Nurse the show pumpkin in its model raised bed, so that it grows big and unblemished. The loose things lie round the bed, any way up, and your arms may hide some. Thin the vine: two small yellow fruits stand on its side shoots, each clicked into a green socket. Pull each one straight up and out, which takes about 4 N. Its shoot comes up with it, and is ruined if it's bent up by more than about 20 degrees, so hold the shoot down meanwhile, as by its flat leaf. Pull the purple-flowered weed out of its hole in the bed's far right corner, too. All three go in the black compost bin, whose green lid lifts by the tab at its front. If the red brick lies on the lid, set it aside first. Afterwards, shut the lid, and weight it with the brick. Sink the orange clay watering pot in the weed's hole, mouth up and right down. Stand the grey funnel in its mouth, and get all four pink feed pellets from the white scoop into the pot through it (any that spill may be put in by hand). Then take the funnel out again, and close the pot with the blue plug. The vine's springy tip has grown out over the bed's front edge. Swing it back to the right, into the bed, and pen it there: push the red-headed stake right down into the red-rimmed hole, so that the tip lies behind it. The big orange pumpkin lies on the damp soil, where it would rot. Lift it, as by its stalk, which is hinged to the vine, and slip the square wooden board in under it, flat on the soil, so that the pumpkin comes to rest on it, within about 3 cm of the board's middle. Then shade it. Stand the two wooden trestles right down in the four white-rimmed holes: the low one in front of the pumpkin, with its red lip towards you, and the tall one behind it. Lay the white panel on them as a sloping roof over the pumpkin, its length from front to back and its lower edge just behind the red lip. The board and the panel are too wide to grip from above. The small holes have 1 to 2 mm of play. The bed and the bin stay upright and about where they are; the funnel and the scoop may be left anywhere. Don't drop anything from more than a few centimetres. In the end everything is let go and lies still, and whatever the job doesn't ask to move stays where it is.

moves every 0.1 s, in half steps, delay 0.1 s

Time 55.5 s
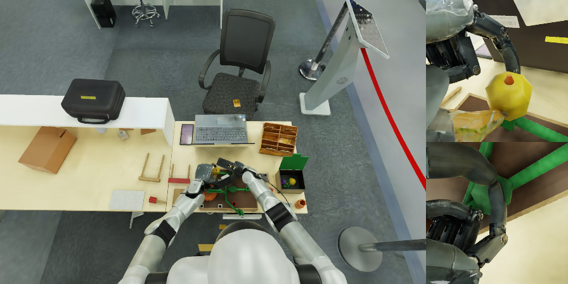C563 R524806355452585477511531594000e569742286 L502794356537589525512522403037e444750271

L504510505
L504500505
L505500503
L503504503
L504506501
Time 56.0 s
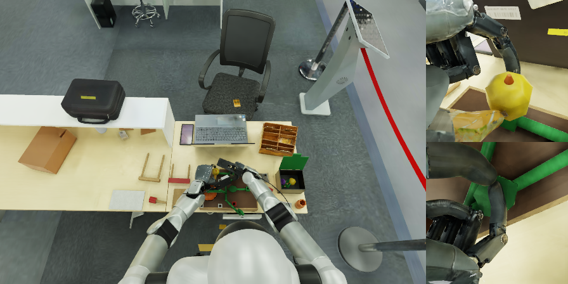C563 R525806355452585477511532594000e569742286 L502797357537589525513522403037e447749272

L504506501
L504506501
L504506499
L504506499
L501504498
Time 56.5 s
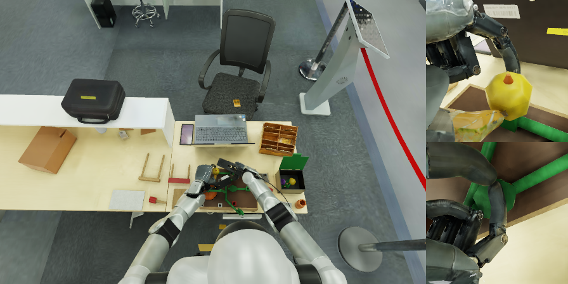C563 R525806355452585477511532594000e569742286 L502798358538589527513523404037e448749272

L501504498
L501504496
L501504496
L501504498
L501504498
L501504498
L501504498
L501504498
L501504498
L501504498
L501504498
L501504498499500502526
L501504498499500502526
L501502498498500501520
L501496502501500498506
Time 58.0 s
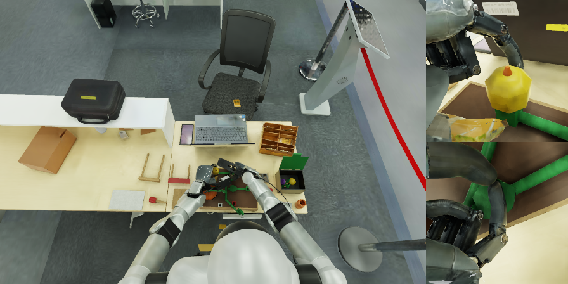C563 R524806355452585477511532594000e569742286 L503799357537589526512523403053e449749272

hold
hold
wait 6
R499502504 L499500502501496502500
R498504507 L497502503501494502500
R497500505
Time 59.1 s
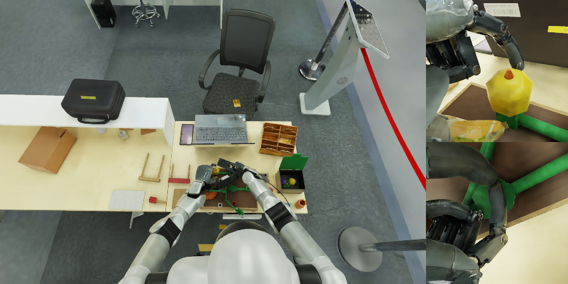C563 R525807356452585477511532594000e569741287 L502799358537589527514523404055e449749272

hold
hold
hold
L498502501500500500460
L498500501500500500460
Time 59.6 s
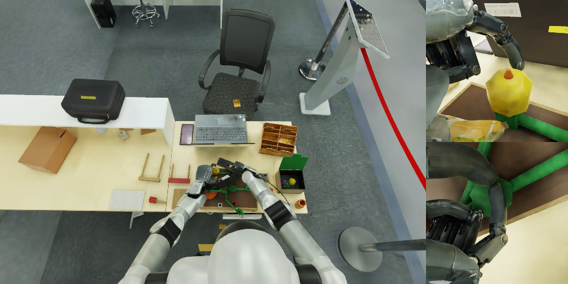C563 R524807356452585477511532594000e568740288 L502799358536589527515523404046e449749272

L500502500500500500466
L502500499500500500467
L500500500500500500467
L500488500
L500476500
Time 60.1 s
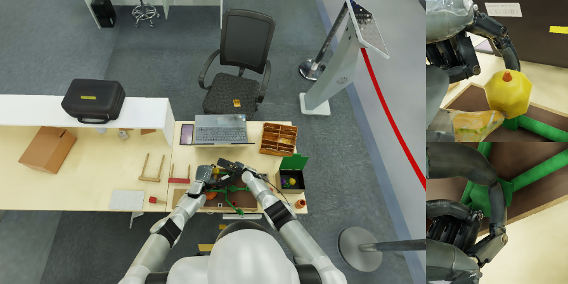C563 R524807356452585477511532594000e568740288 L502799358536589527515523404037e449749272

L500472500
R501504496 L500472500
R501506496 L500470500
R503508495 L501466502
R505510495 L501474504
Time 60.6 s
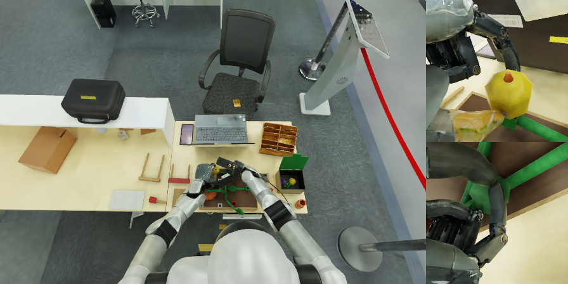C563 R523805357452585478510531595000e568739288 L502793357536590526515522404037e445750271

R510516493 L503484503
R508514492 L501490504
R508514492 L501490504
R508514492 L503490503
R508514492 L503490503
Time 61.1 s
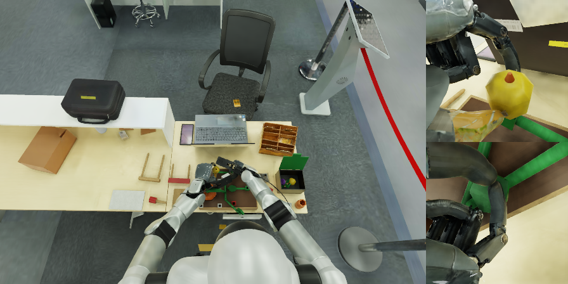C563 R523805357451585478510530595000e567739288 L502792357536590526515522404037e444750271

R508514492 L501490504
R508514492 L501490504
R508514492 L503490503
R508514492 L503490503
R510514491 L501490504
R510514491 L501490504
R508514492 L503490503
R508514492 L501490504
R508514492 L501490504
R508514492 L501502504
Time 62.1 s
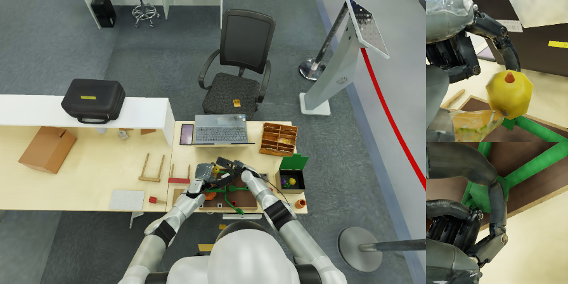C563 R523805357451585479510530595000e568740288 L502792357536590526515522404037e444750271

R508514492 L501514504
R509514493 L501518504
R507510496 L504512505
R505504496 L505506505
L507498504
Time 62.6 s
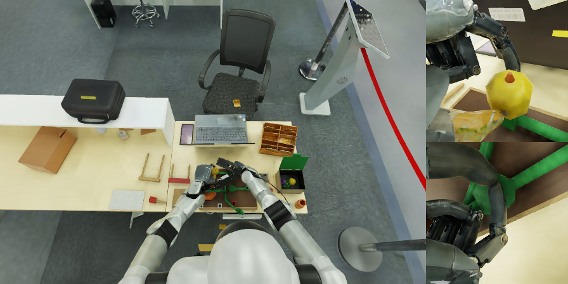C563 R524806356452585477511531594000e568739288 L501797357536590527515522404037e446750271

L507500504
L507502502
L507502502
L507504502
L507504502
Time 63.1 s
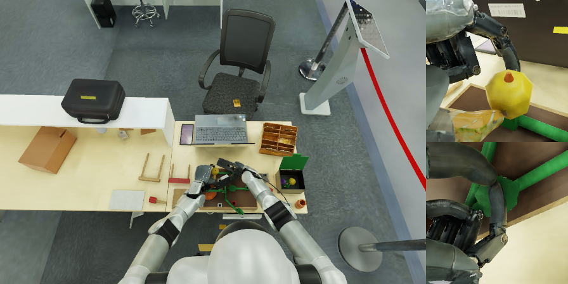C563 R524807356452585477511532594000e568740287 L501799358536589527516523404037e448749272

L506502500
L506500498
L504500499
L504500499
L504500499
L504500499
L504500499
L504500499
L504500499
L504500499
L504500499
L504500499
L504500499
L504500499500502500527
L504500499500502500527
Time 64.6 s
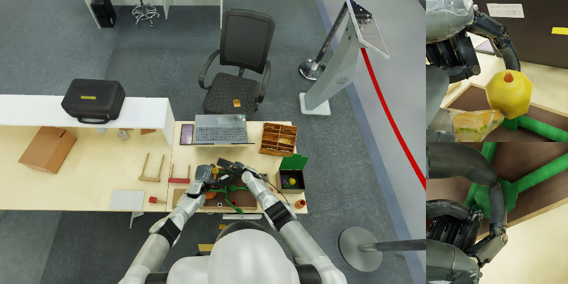C563 R524807356452585477511532594000e568740287 L501799358536589528516524404037e449749272

L504500499498500501519
L502500499500500500505
hold
hold
hold
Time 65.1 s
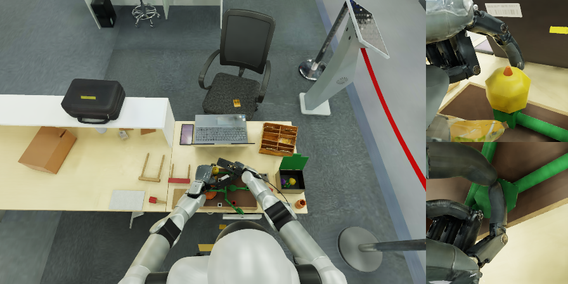C563 R524807356452585477511532594000e568740287 L502799358537589527515523404055e449749272

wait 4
R497502503 L499500504498494501500
R493504504 L496500507498488501500
R494502502 L500498506500492500500
Re499502498 L501498502
hold
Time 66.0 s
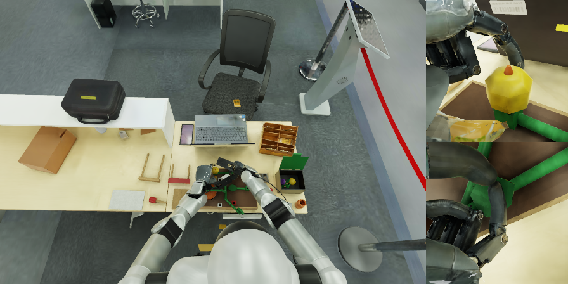C563 R524807357452585478511531594000e566736289 L501800358535590528520522405055e451748272

L501496502
hold
hold
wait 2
L498500501500500500460
L498500501500500500460
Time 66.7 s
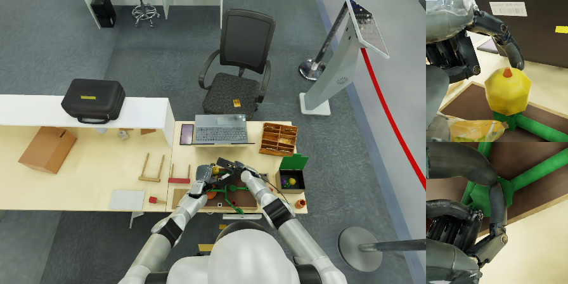C563 R524807357452585478511531594000e566737289 L502799359535589529520523405046e451748272

L498500501500500500467
L498500501500500500467
L498500501500500500467
L498490501
L498478501
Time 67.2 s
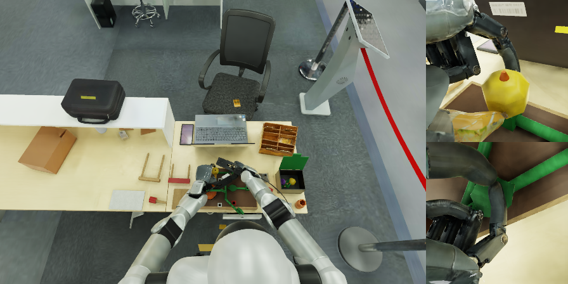C563 R523807357452585478511531594000e566737289 L502799358535590528520522405037e450748272

L500470500
R503506497 L501468502
R505508496 L502468501
R507512494e503508495 L502466501
R507512494 L503474503
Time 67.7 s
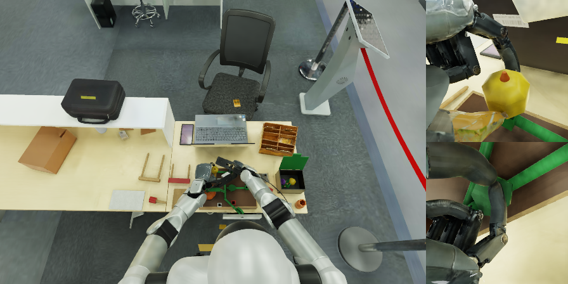C563 R522805357451584478510531595000e565736289 L501793358534590527520521404037e446750271

R512520492e505512495 L503486503
R514522492e504512493 L503492503
R510518493e507512494 L503492503
R516522491e509514493 L503492503
R512516492e512516492 L505490503
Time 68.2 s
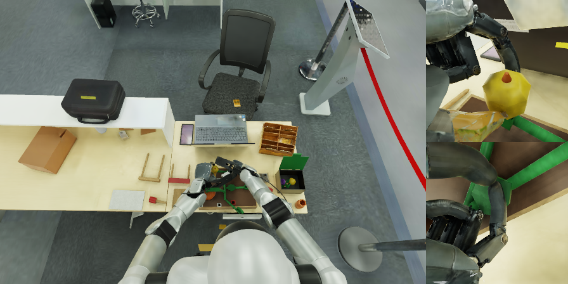C563 R521805358451585478509530595000e564735290 L501792358534590527520521404037e445750271

R512516492e515518494 L505490503
R514516492e513514494 L505490503
R514516492e513514494 L505490503
R514516492 L505490503
R514516492 L505490503
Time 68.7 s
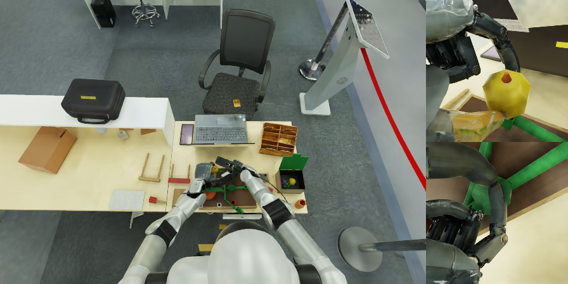C563 R521805358450584479510530595000e565737289 L501792358534590527520521404037e445750271

R512516492 L505490503
R512516492 L505492503
R514516492 L503492503
R514516492 L503492503
R512516492 L503494503
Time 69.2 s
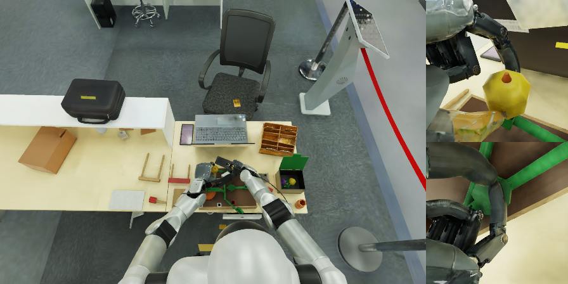C563 R521805358451584479510530595000e565736289 L501792358534590527520522404037e445750271

R512516492 L502494501
R512516492 L502494501
R512516492 L502494501
R512516492 L502496501
R512516492e509510495 L502496501
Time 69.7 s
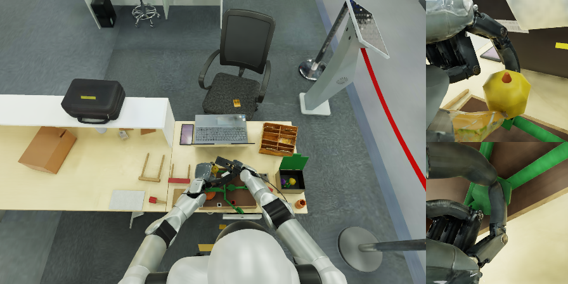C563 R521805358451584478510530595000e565736289 L501792358534590528520522404037e445750271

R514516492e509510495 L502496501
R514516492e509510495
R512518492
R512518492
R516522489496502495500e509512493
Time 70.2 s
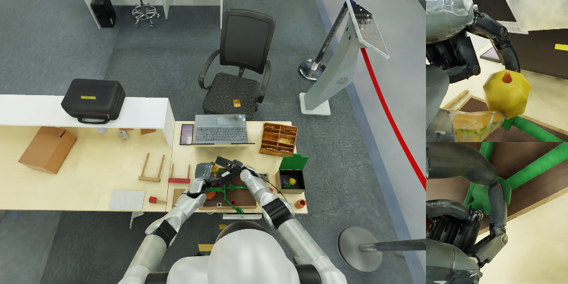C563 R521804358451584478510530595000e565736289 L501791358535589528520523405037e445750271

R517526487496502495500e507510496 L496508499
R514522490 L496508499
R514522490 L496506499
R516522489496500495500 L498506499
R514516492e507510496 L498506499
